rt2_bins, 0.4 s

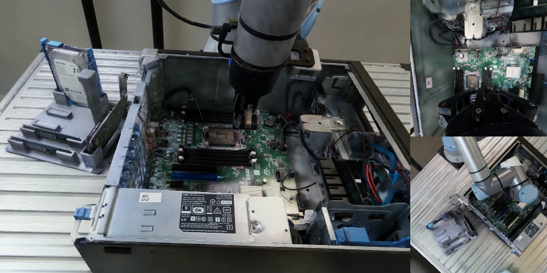R 372 -14 116, -20 1 -98, 98 -4 -20, 3. Camera 762 -104 473, -70 5 -71, 2 100 6

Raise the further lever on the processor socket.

0 128 135 129 128 128 128 255
